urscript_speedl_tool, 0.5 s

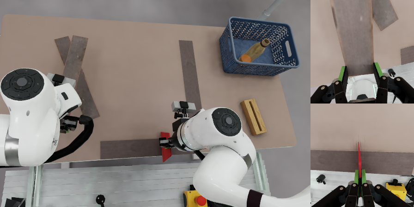R 214 797 122, -14 99 -1, 99 14 7, 5. L -157 754 161, 0 100 0, 99 0 -10, 56. Camera 857, 19 93 32, 98 -20 0

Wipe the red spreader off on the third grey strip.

speedl(in_tool([0.000, 0.012, -0.017, 0.00, 0.00, 0.00]), a=5) # right
rq_move(255) # right
speedl(in_tool([0.010, 0.013, 0.002, 0.00, 0.00, 0.00]), a=5) # left
rq_move(206) # left
